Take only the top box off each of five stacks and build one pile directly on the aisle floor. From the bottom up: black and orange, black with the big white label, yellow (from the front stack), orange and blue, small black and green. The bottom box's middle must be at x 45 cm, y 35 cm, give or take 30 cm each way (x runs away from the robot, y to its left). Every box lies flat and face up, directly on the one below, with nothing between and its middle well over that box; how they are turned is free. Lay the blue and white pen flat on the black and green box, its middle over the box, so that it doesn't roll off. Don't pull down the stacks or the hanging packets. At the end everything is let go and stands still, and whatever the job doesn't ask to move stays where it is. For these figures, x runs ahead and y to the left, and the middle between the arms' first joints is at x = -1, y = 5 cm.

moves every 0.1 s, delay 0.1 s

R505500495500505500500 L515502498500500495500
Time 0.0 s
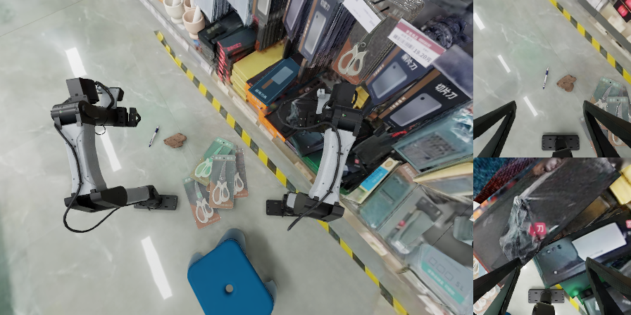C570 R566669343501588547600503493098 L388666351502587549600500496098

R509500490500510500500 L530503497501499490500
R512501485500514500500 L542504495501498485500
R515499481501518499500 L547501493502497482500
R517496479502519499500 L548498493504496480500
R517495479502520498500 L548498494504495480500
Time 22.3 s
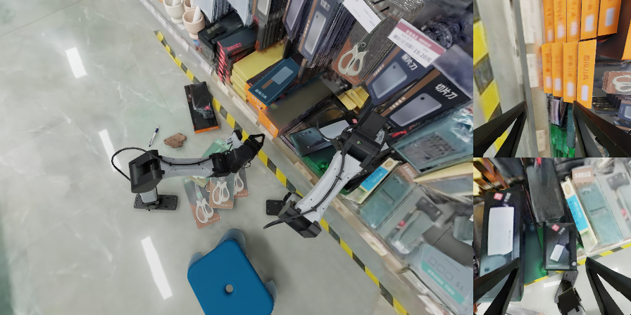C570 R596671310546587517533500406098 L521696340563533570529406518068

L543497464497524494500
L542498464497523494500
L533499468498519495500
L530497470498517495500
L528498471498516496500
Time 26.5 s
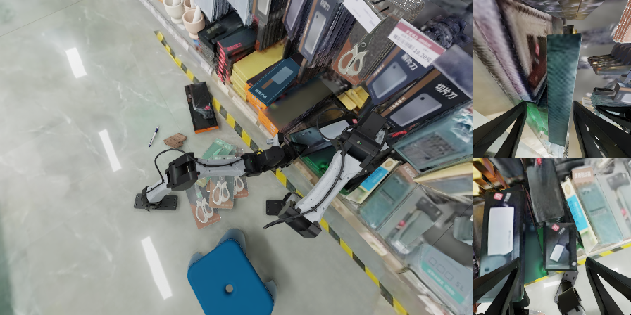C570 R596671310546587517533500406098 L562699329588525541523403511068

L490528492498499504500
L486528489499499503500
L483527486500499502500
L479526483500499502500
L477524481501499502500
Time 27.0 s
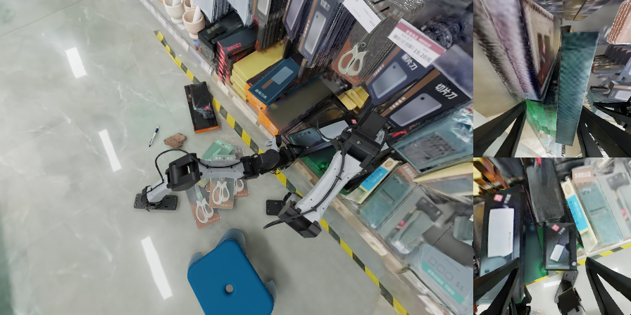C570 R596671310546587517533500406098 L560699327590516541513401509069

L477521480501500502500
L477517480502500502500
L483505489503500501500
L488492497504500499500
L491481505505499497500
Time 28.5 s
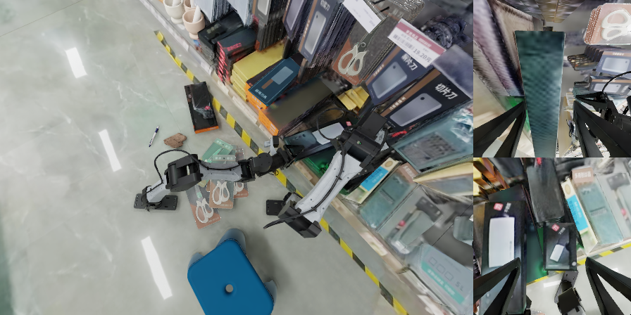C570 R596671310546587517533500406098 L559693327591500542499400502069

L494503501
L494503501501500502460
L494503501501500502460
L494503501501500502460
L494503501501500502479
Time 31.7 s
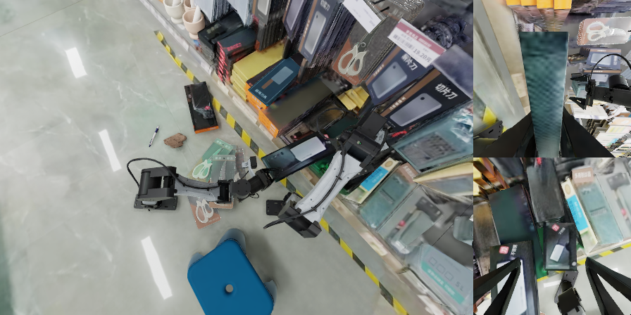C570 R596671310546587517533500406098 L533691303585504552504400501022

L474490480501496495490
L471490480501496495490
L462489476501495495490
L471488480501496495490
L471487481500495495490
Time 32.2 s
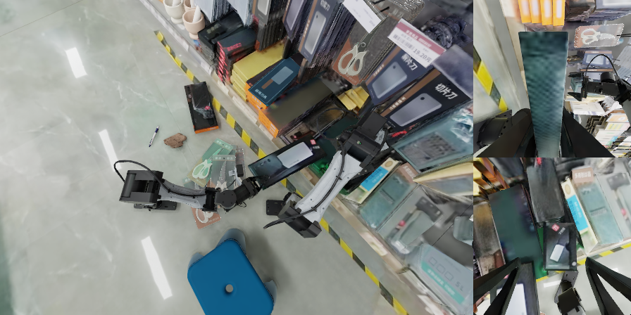C570 R596671310546587517533500406098 L520691296583505555505400500022

L469487481500495494490
L461487478500494494490
L471487482500495494490
L470487485500494494490
L467487486499493494490
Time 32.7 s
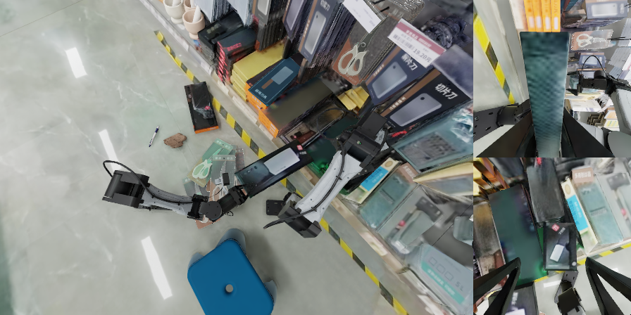C570 R596671310546587517533500406098 L509691289582505558507400499022

L458485485499492493490
L469474489497493488490
L469465499496489483490
L465467509495485482490
L457474513496482483490
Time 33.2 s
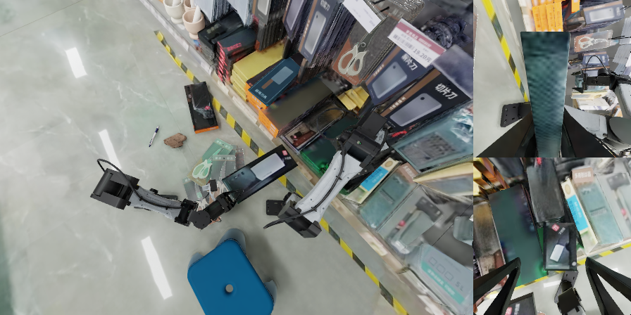C570 R596671310546587517533500406098 L495695286577508563515401494022

L460477522495480483490
L466477530495479482490
L470478536495479481490
L479478528494484481490
L481480531495484481490
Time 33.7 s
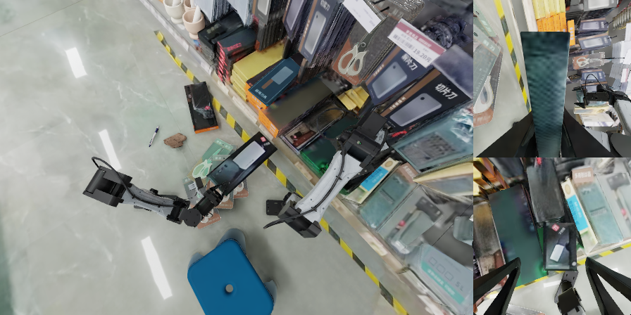C570 R596671310546587517533500406098 L482697297563506577517402494022

L483481532495484481490
L481484538496482481490
L485483529496485482490
L486485529497486483490
L487489530498486484490
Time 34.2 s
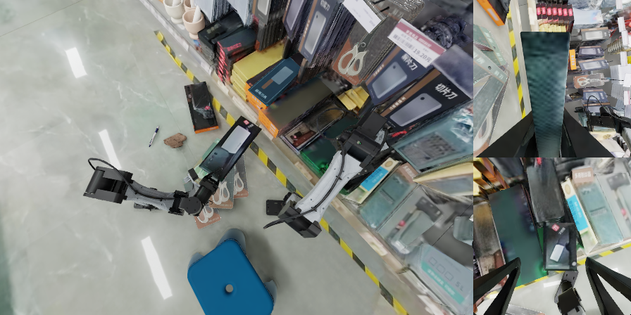C570 R596671310546587517533500406098 L476697309549504587513401497022

L485492537498484485490
L489492528499488486490
L491492527499488485490
L492492530500488485490
L490493538500485485490
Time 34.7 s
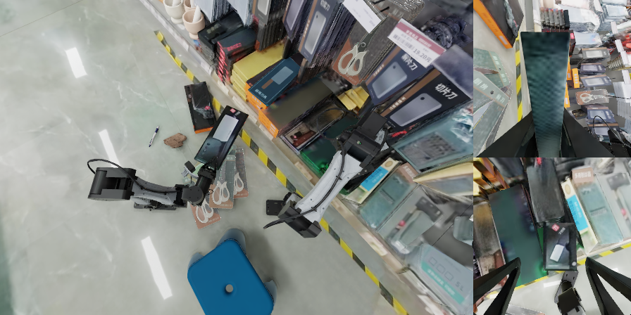C570 R596671310546587517533500406098 L469700323532504595513401499022

L494490528500489485490
L498488527501491484490
L501486530502491482490
L501488538502488482490
L503484530503491482490
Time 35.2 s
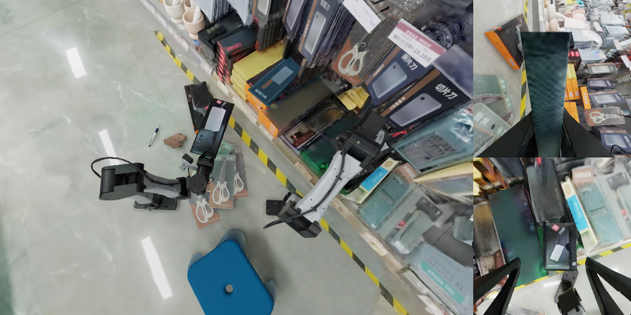C570 R596671310546587517533500406098 L462704337514505599517402503022

L506481530503491481490
L507481533504491480490
L506483542504489481490
L505486532504491483490
L505488531505492485490
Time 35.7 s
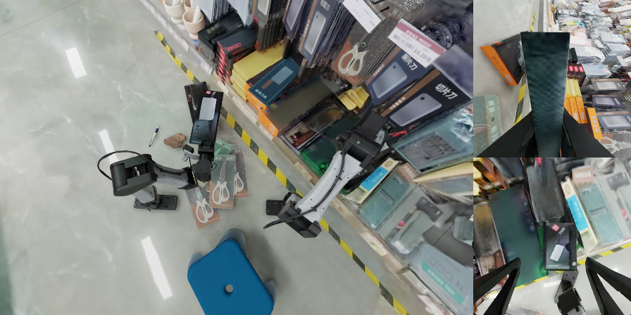C570 R596671310546587517533500406098 L459704351498505600513401505022

L506489534505491486490
L505490543505489486490
L504488534506491486490
L504489533506491486490
L505491535506490487490
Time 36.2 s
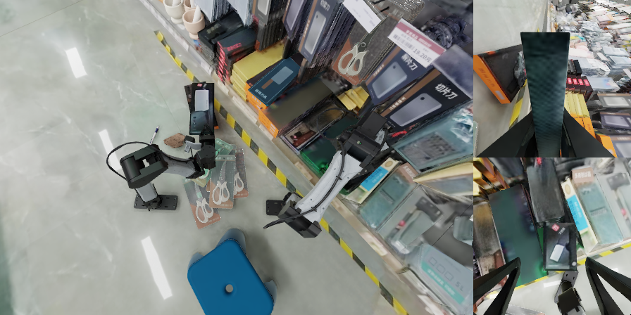C570 R596671310546587517533500406098 L457706364486505599512401507022

L504491543506488487490
L502490534506490488490
L500496532506490489490
L502502533505490489490
L502505539505488489490
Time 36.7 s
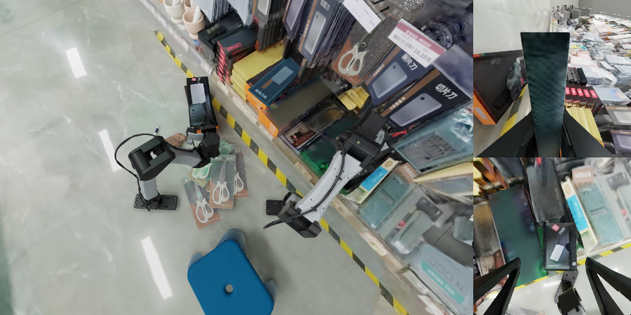C570 R596671310546587517533500406098 L456708377474507596509401509022

L500513530504489489490
L501517518504492488490
L504518508504494489490
L506510505505496489490
L506504505507496488490
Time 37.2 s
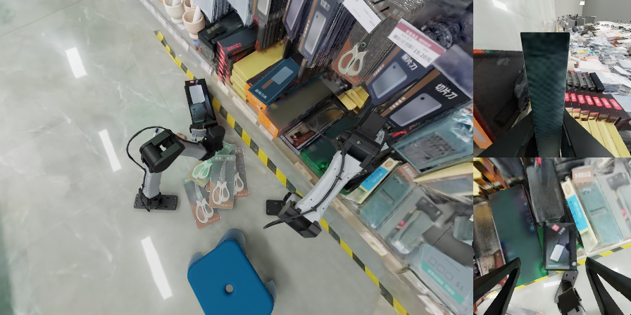C570 R596671310546587517533500406098 L454719384467512594509402516022

L506501505508496487490
L507501506508496488490
L507501506507496488490
L507500506507496489490
L506501505507497490490
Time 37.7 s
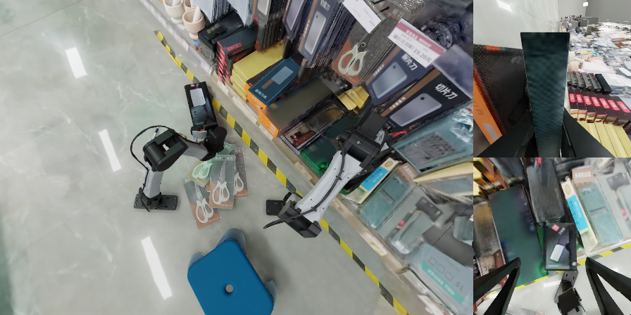C570 R596671310546587517533500406098 L454722384466514593505402517022

L506504505506497491490
L506506505505497492490
L506506504505497493490
L505505504505498494490
L505504503504498495490
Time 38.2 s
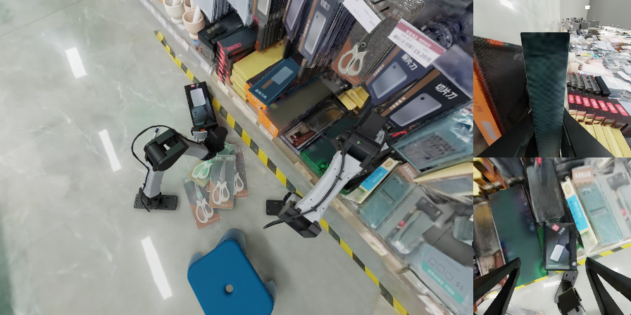C570 R596671310546587517533500406098 L455723384466514593501401515022

L505504503504498496490
L505504503504498496490
L505504503504498496490
L504503502503499496490
L503501501502499497490
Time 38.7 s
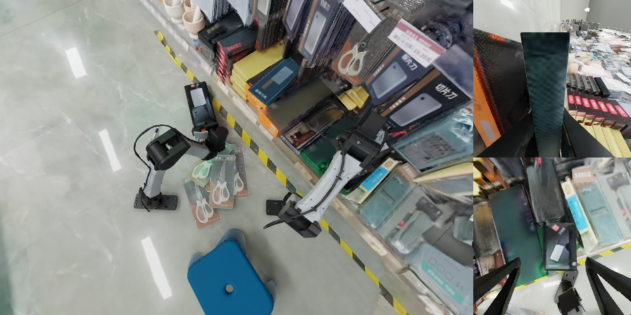C570 R596671310546587517533500406098 L455724385465513593499401513022

L502500500
L502499500
hold
hold
L501499500501500500526
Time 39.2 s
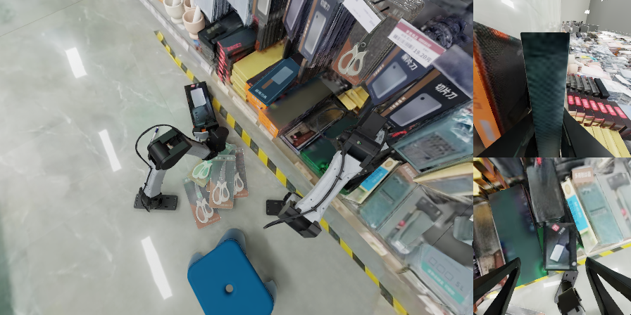C570 R596671310546587517533500406098 L456724385465513593497401512022

L500499500501500500526
L500498500501500500519
L500496501
L500496500
L500496500
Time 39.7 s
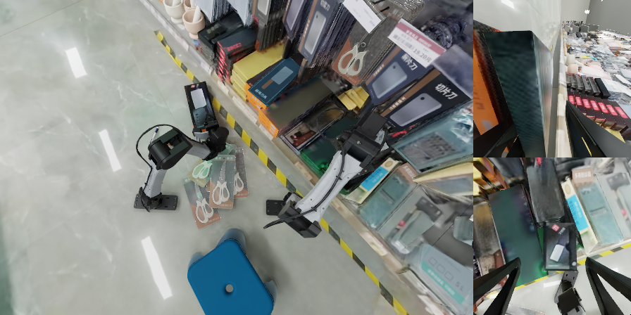C570 R596671310546587517533500406098 L456725385465512593497401512047

L500499500494501503500
L501502500487503506500
L502503500480505509509
L503500499477506509509
L501499498475506510509
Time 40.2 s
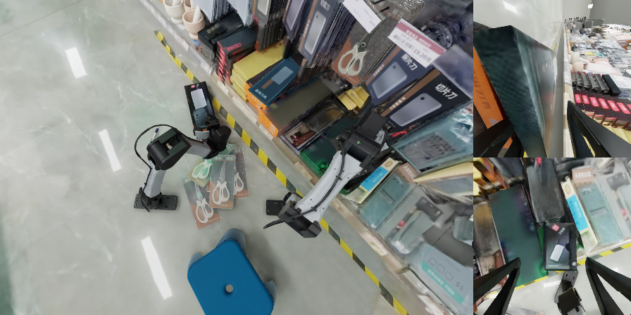C570 R596671310546587517533500406098 L457726386466521592505403524056

L498503497474506511505
L497507491474506513506
L497508485475506513500
L500503476480506514500
L504500468484506514500
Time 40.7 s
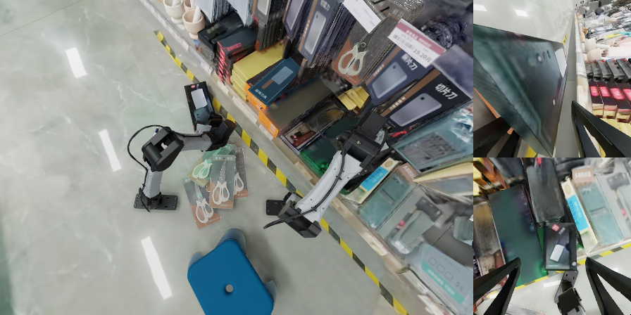C570 R596671310546587517533500406098 L459727386468538587520413545064

L507497462487507516500
L511495458489508516500
L509474462493506516500
L504449468499504515500
L502432483501507509500
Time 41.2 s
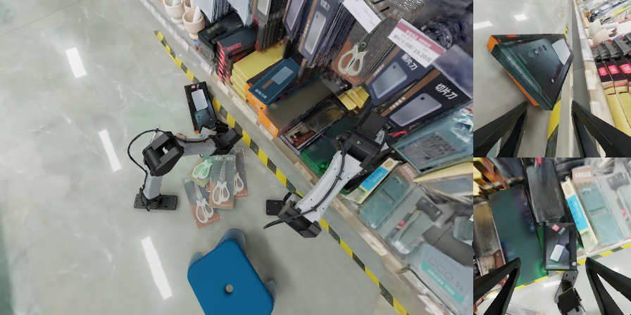C570 R596671310546587517533500406098 L467724374471541586538422550064

L501429493500511505500
L502444504497516502507
L507461511493520499507
L510476518491523496508
L512482521490525493500
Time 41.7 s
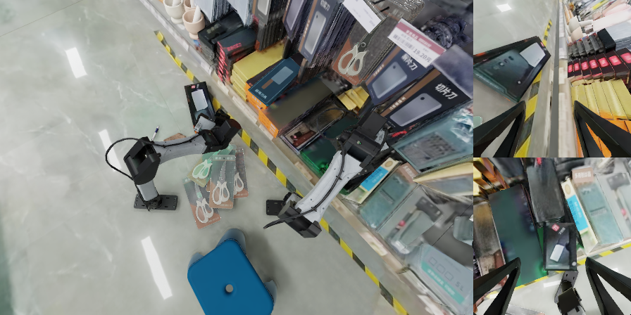C570 R596671310546587517533500406098 L470701377486541590544421542073

L516481520491526491506
L520477518492528488500
L524473517492528486506
L525468518493528485500
L526465517494529484506
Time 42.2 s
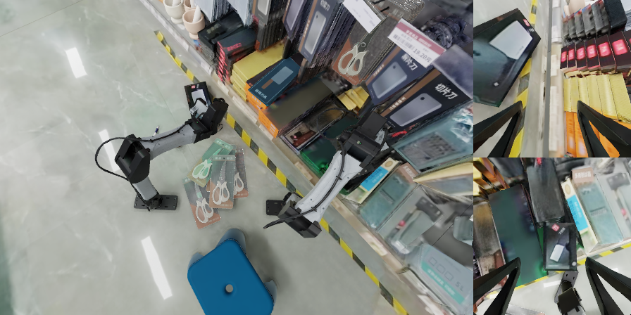C570 R596671310546587517533500406098 L473696387514550586546420539082

L525467514493529485500
L525472512492529486506
L525477511490530487500
L526488510488530488506
L525499509486530490505
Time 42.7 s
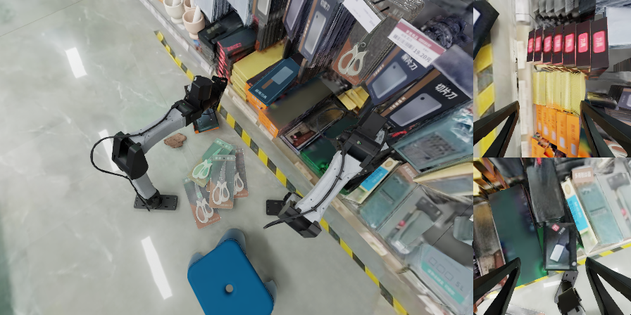C570 R596671310546587517533500406098 L479678399546544577538412527091

L524502506485531491507
L524498505486531490500
L518500497488524493500
L513507489489517496500
L509513482490512498500
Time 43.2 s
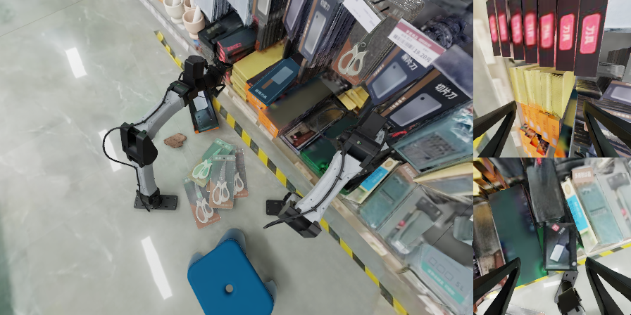C570 R596671310546587517533500406098 L484674407567543560535410524098

L508513485492509499500
L506511488493507499500
L505511490493506500500
L503510492494505500500
L502507495496503500500
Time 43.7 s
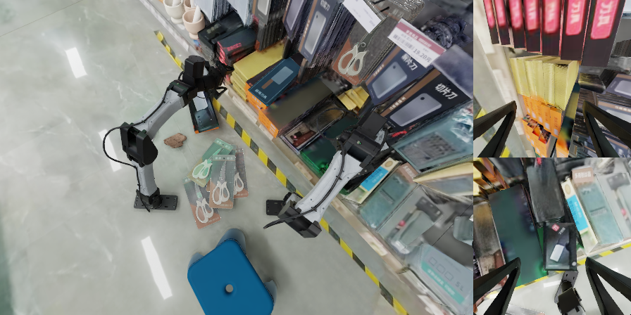C570 R596671310546587517533500406098 L486676403572546553537411527098

L501503498
hold
hold
L499499502
L499499502
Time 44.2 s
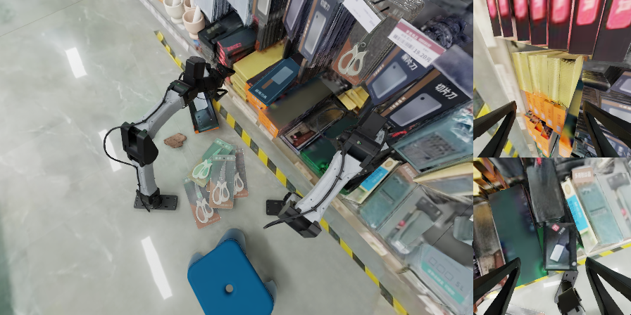C570 R596671310546587517533500406098 L486678403573547551537412528098

L499499502
L499499502
L499499502
L499499502
L499499502
L499498501
hold
L512498509500499500494
L524497518500499500494
L523500515
L526509513497500501493
L532512510495500502493
L529507506496500501500
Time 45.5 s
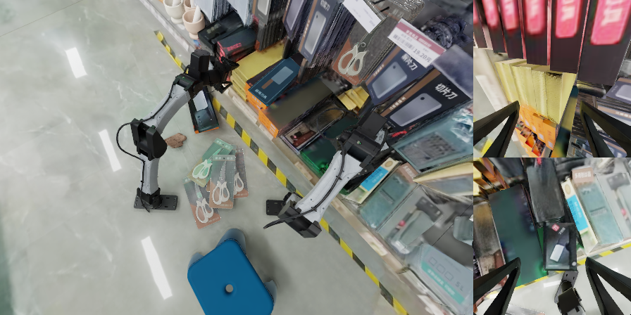C570 R596671310546587517533500406098 L494674413573542553535409524086

L520522499495500502500
L510534493493499503500
L505535494495499502500
L503532494497499501500
L500520491
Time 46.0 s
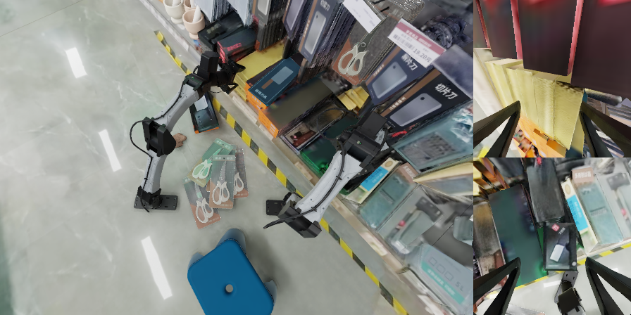C570 R596671310546587517533500406098 L498682414573544552536410526086

L496526487497499502500
L492525485497500501500
L489524484497500499500
L487524482498500497500
L486524482498500496500
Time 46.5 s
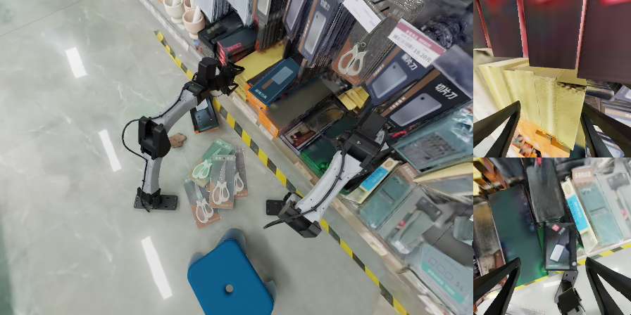C570 R596671310546587517533500406098 L497683412576535556530406518086

L484523483499500494500
L483522485499501493500
L482521485499501493500
L482519486499501492500
L481518486499500492500
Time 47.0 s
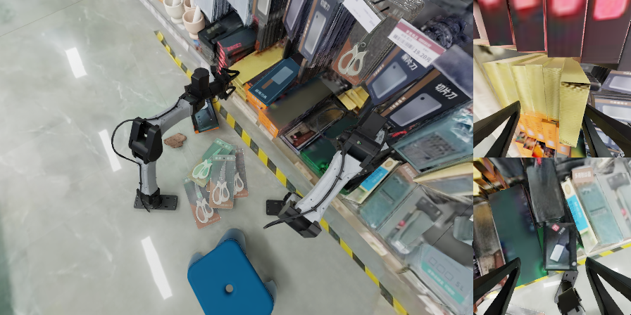C570 R596671310546587517533500406098 L492683409579520558518402510086

L481515486500500492500
L488502490500500492500
L495488493501501491500
L501475496501501491500
L504462497505501489500
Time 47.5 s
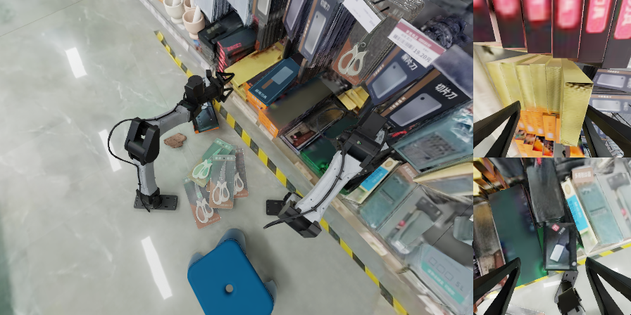C570 R596671310546587517533500406098 L489683407580511558508401507086

L509466501505501490500
L513470503506501491500
L516481504505501494500
L515495504502501496500
L515501502501501497500
